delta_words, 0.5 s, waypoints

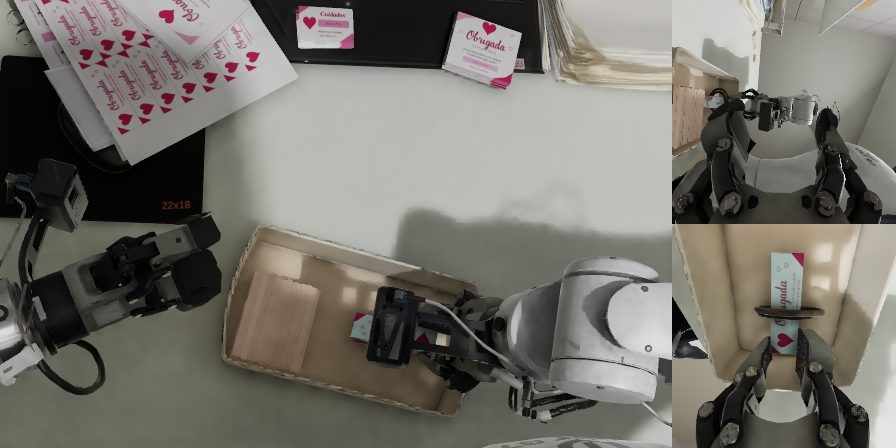R 243 799 78, -31 95 4, 18 1 98, 25. L 10 656 139, 90 4 43, -4 -99 16, 69. Camera 854, 17 96 24, 98 -18 0

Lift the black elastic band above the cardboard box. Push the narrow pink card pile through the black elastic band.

R right 1 down 11 away 1 tipaway 0 close 11 L right 0 open 1
